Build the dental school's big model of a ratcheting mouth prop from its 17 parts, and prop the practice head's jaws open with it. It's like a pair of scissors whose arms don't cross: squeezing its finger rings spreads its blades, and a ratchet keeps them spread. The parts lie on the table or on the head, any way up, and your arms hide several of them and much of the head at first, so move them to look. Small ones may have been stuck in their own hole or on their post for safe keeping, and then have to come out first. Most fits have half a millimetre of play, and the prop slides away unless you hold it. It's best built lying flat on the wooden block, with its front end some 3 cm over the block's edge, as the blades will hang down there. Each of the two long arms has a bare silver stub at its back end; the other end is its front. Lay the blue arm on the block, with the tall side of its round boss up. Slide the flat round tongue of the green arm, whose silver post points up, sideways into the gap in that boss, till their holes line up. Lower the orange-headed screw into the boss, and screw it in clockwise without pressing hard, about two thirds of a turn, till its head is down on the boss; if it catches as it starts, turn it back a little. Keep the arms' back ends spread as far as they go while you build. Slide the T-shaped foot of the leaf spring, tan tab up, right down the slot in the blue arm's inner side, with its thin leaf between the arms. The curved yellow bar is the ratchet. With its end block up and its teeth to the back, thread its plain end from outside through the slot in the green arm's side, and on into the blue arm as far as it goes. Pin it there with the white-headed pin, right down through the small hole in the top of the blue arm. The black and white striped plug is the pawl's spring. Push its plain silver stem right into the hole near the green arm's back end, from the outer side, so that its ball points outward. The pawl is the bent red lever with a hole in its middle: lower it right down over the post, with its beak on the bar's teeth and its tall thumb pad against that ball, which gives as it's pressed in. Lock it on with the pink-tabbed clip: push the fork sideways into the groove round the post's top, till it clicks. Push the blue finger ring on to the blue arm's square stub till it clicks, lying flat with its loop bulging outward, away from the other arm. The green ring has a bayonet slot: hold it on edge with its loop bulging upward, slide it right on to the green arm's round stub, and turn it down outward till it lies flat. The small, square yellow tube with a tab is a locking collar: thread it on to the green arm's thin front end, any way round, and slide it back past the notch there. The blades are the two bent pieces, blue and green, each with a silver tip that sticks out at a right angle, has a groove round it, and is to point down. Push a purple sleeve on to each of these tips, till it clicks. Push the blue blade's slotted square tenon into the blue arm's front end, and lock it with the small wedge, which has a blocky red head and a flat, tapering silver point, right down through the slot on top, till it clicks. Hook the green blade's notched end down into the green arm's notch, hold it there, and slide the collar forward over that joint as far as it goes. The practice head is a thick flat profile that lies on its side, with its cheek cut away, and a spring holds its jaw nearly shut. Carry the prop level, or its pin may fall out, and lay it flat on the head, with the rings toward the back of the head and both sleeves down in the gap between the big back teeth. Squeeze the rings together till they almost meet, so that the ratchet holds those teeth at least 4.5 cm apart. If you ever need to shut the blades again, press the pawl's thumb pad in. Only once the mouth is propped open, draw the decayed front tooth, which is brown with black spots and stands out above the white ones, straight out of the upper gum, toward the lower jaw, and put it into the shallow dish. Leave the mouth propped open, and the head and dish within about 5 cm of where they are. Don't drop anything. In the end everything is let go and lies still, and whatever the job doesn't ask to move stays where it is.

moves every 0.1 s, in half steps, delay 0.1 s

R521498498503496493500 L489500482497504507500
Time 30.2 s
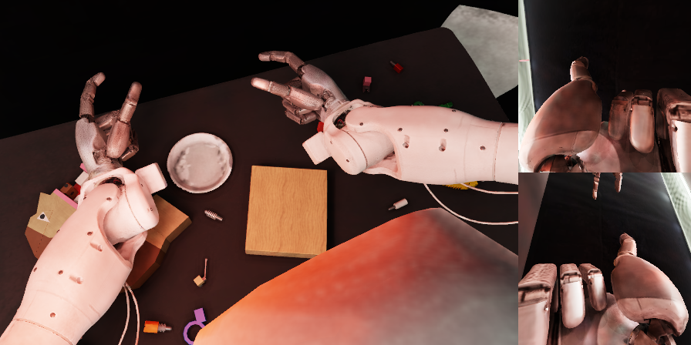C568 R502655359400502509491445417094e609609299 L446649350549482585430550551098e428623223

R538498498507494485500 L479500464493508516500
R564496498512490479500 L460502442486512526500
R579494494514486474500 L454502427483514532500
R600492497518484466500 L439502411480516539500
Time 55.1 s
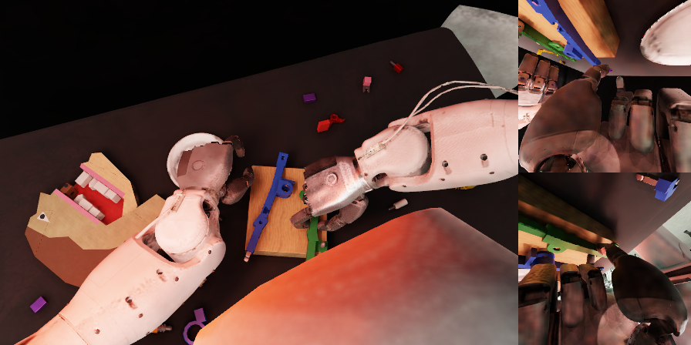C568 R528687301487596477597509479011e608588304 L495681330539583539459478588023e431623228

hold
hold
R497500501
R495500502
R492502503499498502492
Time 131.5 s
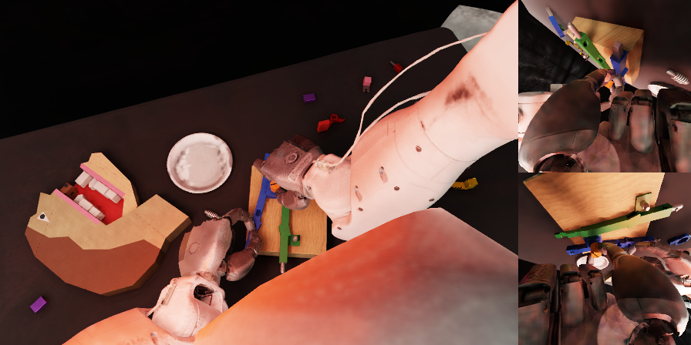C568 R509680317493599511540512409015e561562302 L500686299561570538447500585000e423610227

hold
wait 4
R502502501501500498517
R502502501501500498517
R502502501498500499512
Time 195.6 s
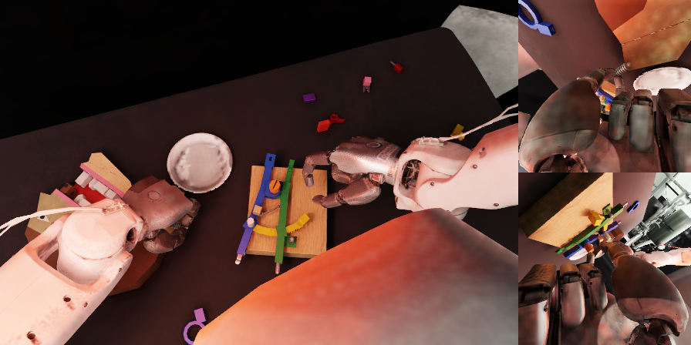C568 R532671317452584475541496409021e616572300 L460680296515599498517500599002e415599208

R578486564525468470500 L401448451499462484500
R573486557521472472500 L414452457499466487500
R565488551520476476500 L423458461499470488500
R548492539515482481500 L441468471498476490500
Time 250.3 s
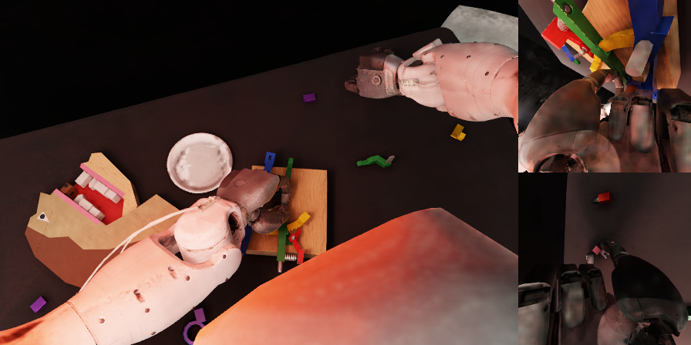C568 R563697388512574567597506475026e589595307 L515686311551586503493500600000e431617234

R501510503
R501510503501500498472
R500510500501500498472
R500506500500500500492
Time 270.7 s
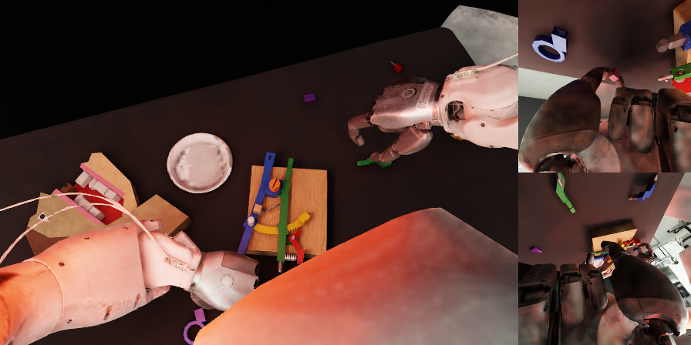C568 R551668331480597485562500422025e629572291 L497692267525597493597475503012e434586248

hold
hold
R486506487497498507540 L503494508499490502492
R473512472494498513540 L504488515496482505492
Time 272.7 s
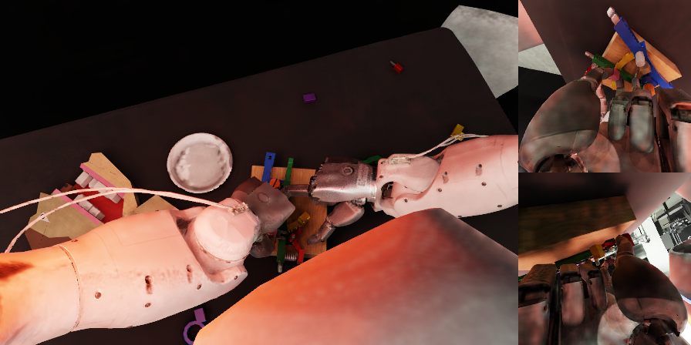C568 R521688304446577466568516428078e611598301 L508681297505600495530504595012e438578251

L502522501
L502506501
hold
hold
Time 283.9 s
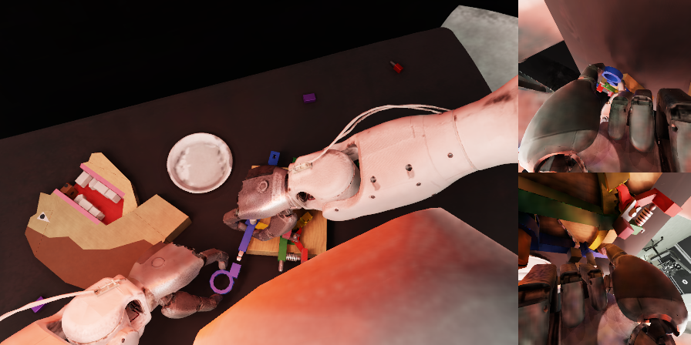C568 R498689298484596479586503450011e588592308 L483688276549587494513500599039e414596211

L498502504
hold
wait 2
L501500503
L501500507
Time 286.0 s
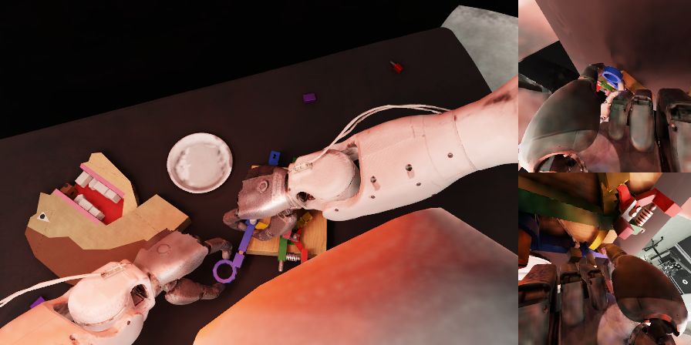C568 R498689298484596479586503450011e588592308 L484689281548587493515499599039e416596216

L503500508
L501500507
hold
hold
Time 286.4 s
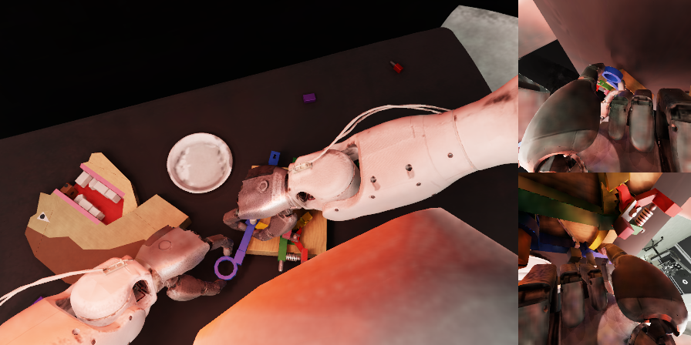C568 R498689298484596479586503450011e588592308 L484689282548587493515500599039e416597217

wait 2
R500500500500500500517 L502500501500502500520
R500500500500500500517 L502500501500502500520
R500500500500500500512 L500500500500500500518
hold
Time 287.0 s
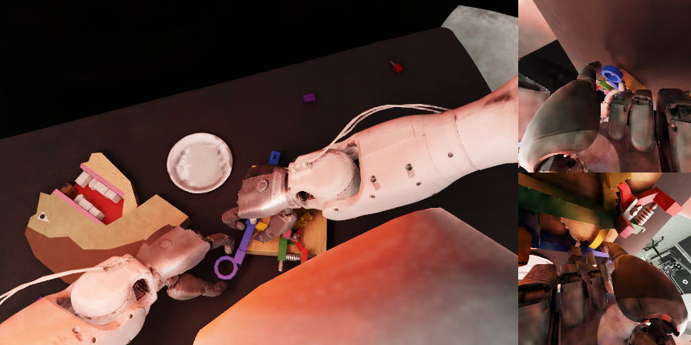C568 R497688299483596479586504449022e588592308 L485689282548587493515499599053e416596217

hold
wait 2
R503490499 L497488501
R503478499 L496476500
R498478504 L494480499
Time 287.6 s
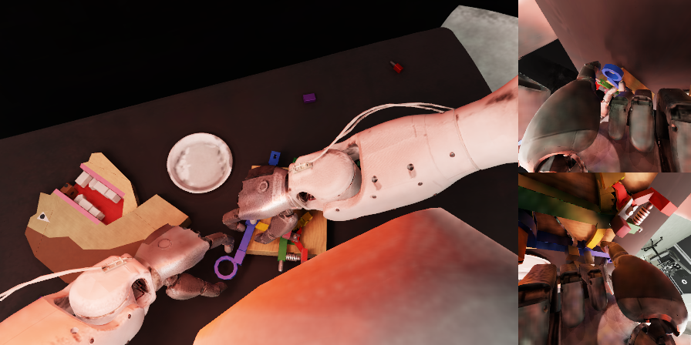C568 R498686298484596478587503450023e589590308 L484686282548587493515499599053e415595215

R498478504 L493480501
R498472504 L493476501
R498474504 L493476501
R498486504 L497488501
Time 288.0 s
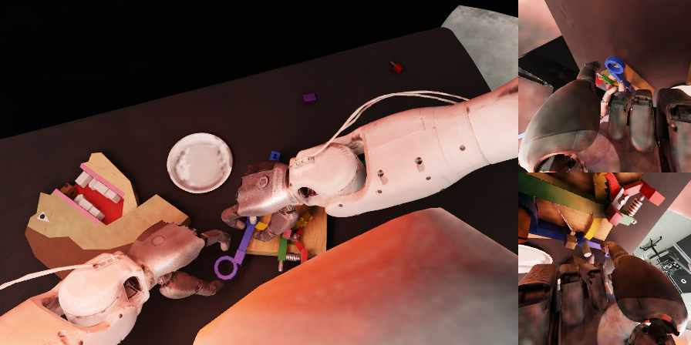C568 R498681298484596478587503450023e590588308 L483682282548587493515499599053e415593213

R500496504
hold
hold
Re520522496
Re537546491
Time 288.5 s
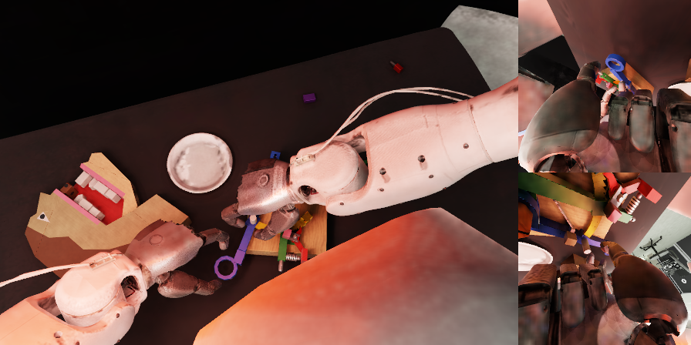C568 R498681298484596479587503450023e593591307 L483682282548587493515499599053e414593213

Re542556486
Re541560481
R505502504e541566477
R508504506e544574472
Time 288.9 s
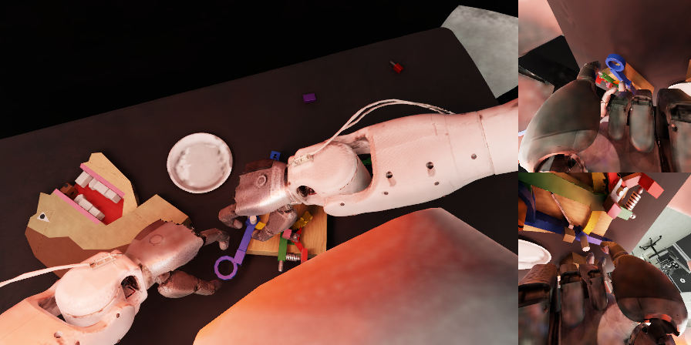C568 R497680297483596478587504451023e598599305 L483682282548587493515499599053e414593213

R508504510e543578464
R510504511e541580459
R509504513e536582455
R511504514e531582450
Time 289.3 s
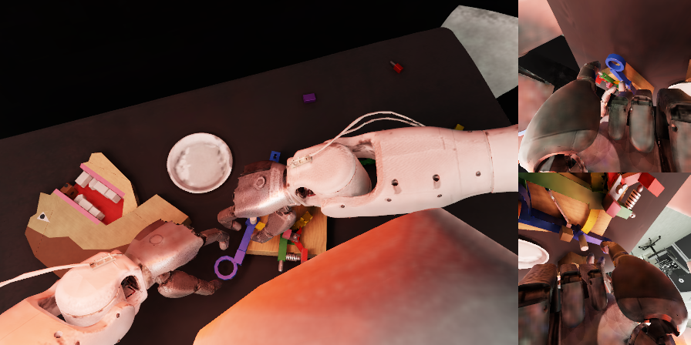C568 R496680296483596478587504451023e603611300 L483682282548587493515499599053e414593213

R513504515e527582446
R513504515e522582442
R512504512e516584437
R512506512e509584432
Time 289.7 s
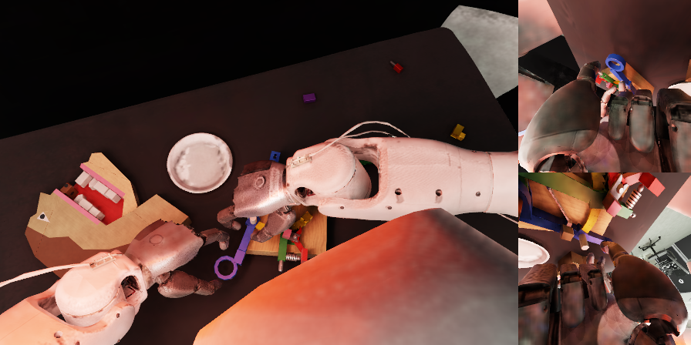C568 R496680297483596478587504452023e605622292 L483682282548587493515499599053e414593213

R512506512e504582429
R514506513e498576427
R515506511499506497500e497560439
R515508511499506497500
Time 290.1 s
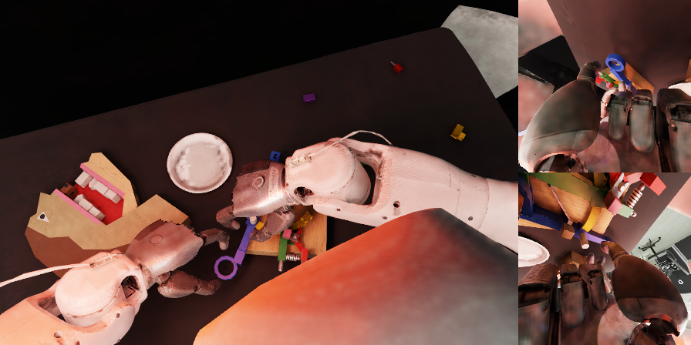C568 R496680297483596479587505451023e605632284 L483682282548587493515499599053e414593213

R513506510
R511504509
R506502507
R503498508
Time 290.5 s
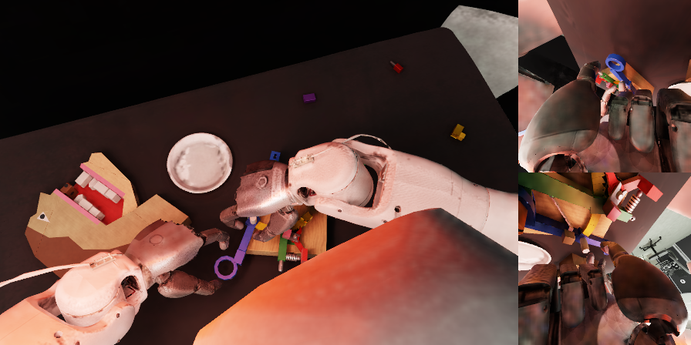C568 R497681298484596479587504450023e605635281 L483682282548587493515499599053e414593213

R502500505
hold
hold
hold
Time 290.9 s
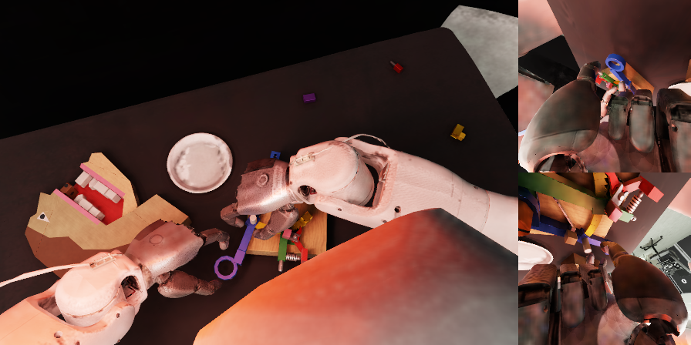C568 R498681298484596479586504450023e606636280 L483682282548587493515499599053e414593213

hold
R515486500500506500508
R529474500500510500508
R546470501500518500505e556472497
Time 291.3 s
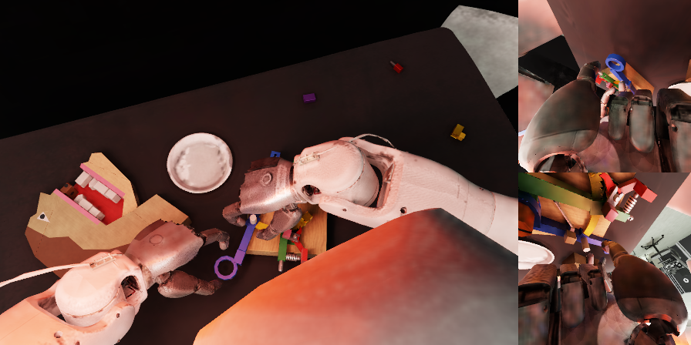C568 R500678298483596479584504447030e610634279 L483682282548587493515499599053e414593213

R557468500500524500500e569464494
R576482502503530499500
R589494498501536498500
R602510498500542500500
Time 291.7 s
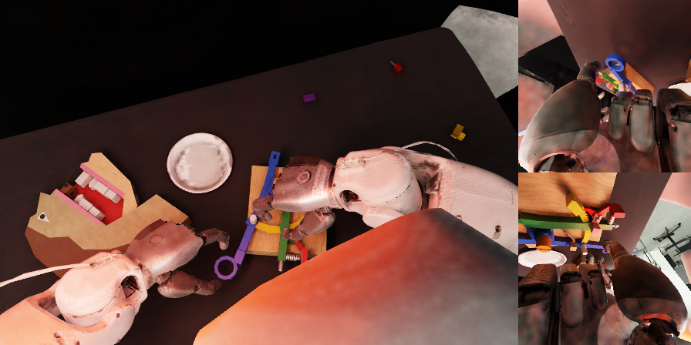C568 R515673298478596484570504429031e625627273 L483682282548587493515499599053e414593213

R610520499502544501500
R614526497500544500500e585420453
R612528496500546500500e571410464
R614528497501546498500
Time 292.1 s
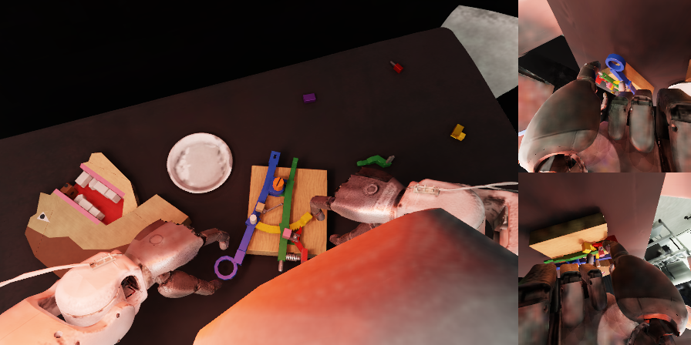C568 R538678297473596494542506410031e642613263 L483682282548587493515499599053e414593213

R612528496501544498500
R610530495500542500500
R607530496500542500500
R593532498501538498500
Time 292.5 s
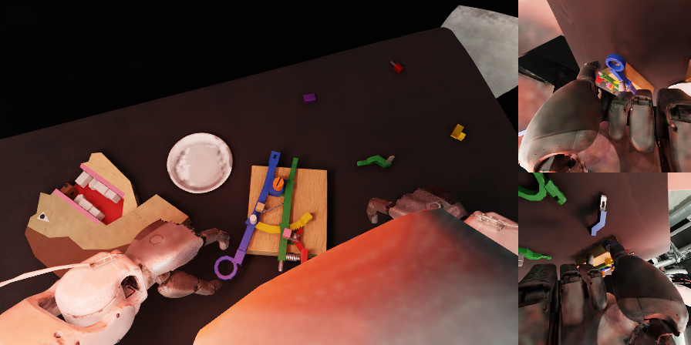C568 R561684297472596503510507401031e650597259 L483682282548587493515499599053e414593213

R578534498500532500500
R558530493498524499500
R545524492498518499500
R523512497500508500500
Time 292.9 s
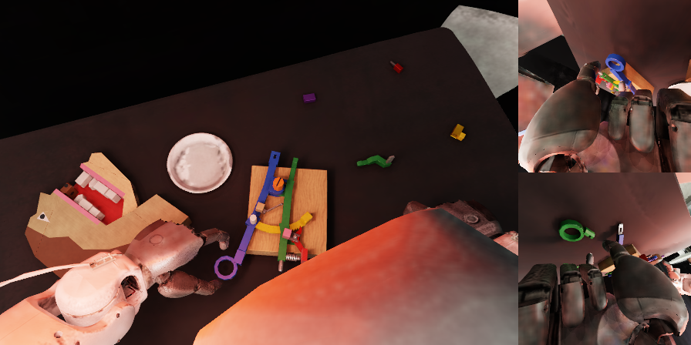C568 R574690297474596508492507401031e652595254 L483682282548587493515499599053e414593213

R507504499
hold
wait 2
R497510501
R496522500498500499500
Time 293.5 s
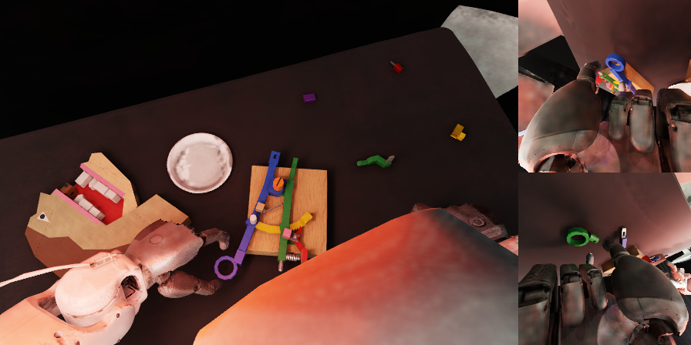C568 R574692296474596508491506401031e652598249 L483682282548587493515499599053e414593213

R496522500e496544450
R496520500e494546445
R496522498
R497518501
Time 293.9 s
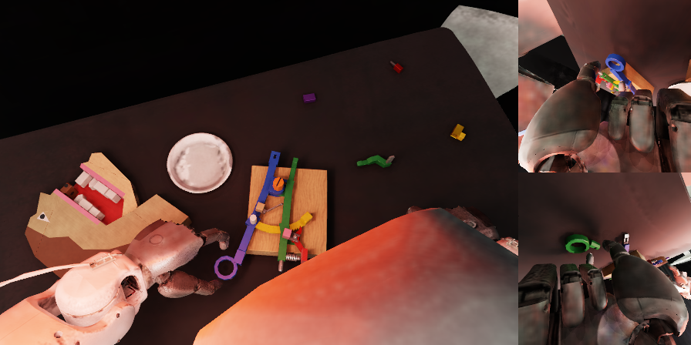C568 R574696297474596508491506401031e651605242 L483682282548587493515499599053e414593213

R497514501
R498512499e491528461
R498508499501500498468e489528456
R501506498498502499468
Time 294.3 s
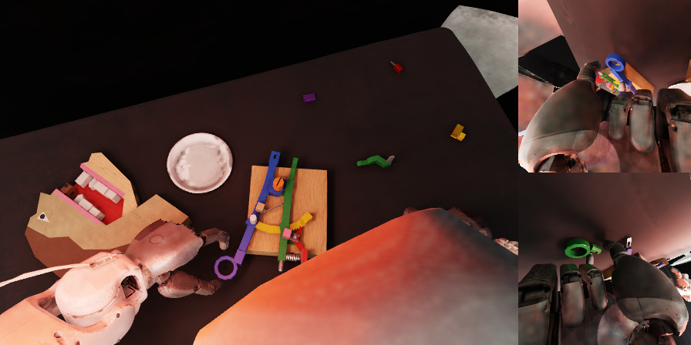C568 R573698296475596508492506401011e650609238 L483682282548587493515499599053e414593213

R500502500500502500492
R500502500500500500492e497506492
R500502500500500500492
hold
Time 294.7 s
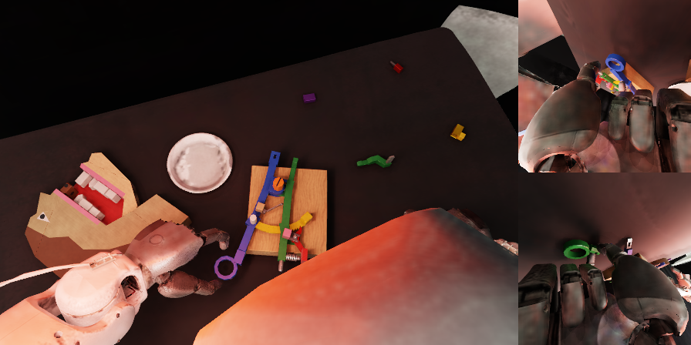C568 R573698297474596508491506401011e650610235 L483682282548587493515499599053e414593213

R503490499
R503476499
R499482502
R500484500e496504470
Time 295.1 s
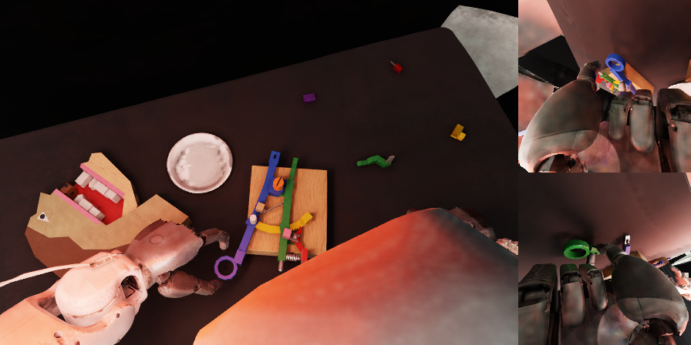C568 R573695297475596508491506401011e650608235 L483682282548587493515499599053e414593213

R500476500e497502463
R500474500
R499484502
R500496500e498502490
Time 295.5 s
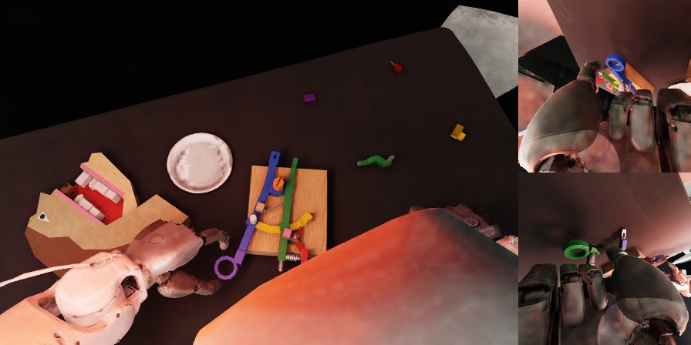C568 R573691297475596508491506401011e650607231 L483682282548587493515499599053e414593213

Re496506489
hold
hold
hold
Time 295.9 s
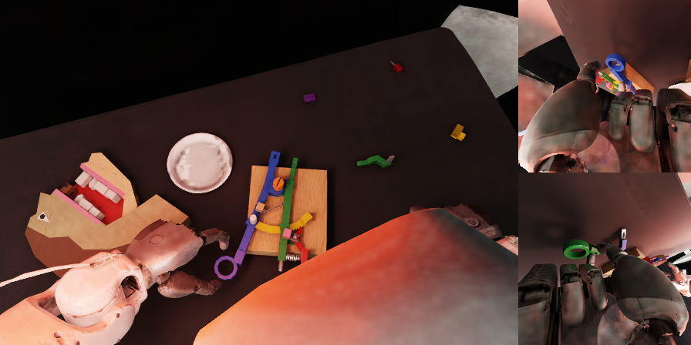C568 R573691297475596508491506401011e650607232 L483682282548587493515499599053e414593212

R485488500501490498492 L485492500492492499500
R468478499500482496492 L470486499484486497500
R448464498501470494492 L451476502477478496500
R434454496501460492492e499508537 L441470504471470496500
R422452498502454490492e491520549 L438466507463466494469
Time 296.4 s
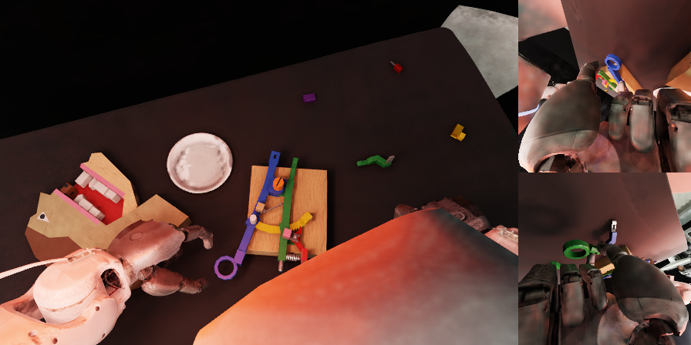C568 R563684295478598503513506401011e650609239 L474677282552584486499517599053e413590207

R413454498502450490492 L438464507459464494469
R410454499502448490492 L445464510459466494489
R408454500502448490492 L453466512458466492500
R408454500502448490492 L464468512457468489500
